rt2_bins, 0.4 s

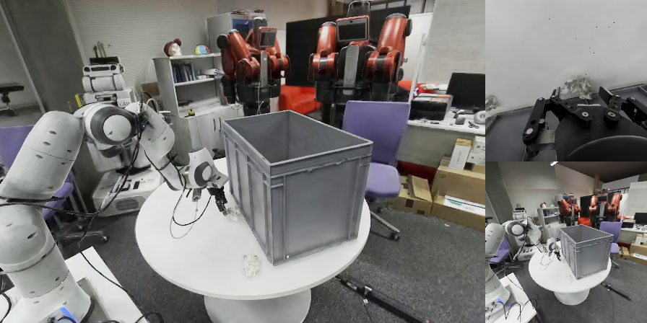R 672 5 52, 23 -14 -96, 66 75 5, 86. Camera 57 -757 742, 64 65 -41, 68 -73 -7

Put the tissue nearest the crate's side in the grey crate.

0 130 127 115 127 127 127 0
